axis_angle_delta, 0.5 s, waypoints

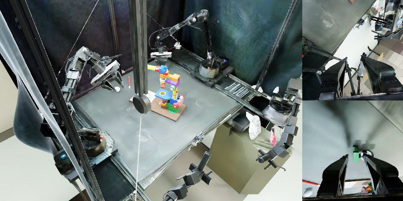R 279 -273 33, -26 13 -96, -79 -60 14, 33. L -26 285 351, -53 -38 -76, -41 -67 62, 32. Camera -682 661 1017, 54 -46 -71, -66 -75 0

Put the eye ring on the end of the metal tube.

right position: 0.0 0.0 0.2; rotation: -0.36 -0.10 0.93 0.9; gripper: 0.0
left position: 0.0 0.0 0.0; rotation: -0.43 0.35 0.83 0.4; gripper: 3.3
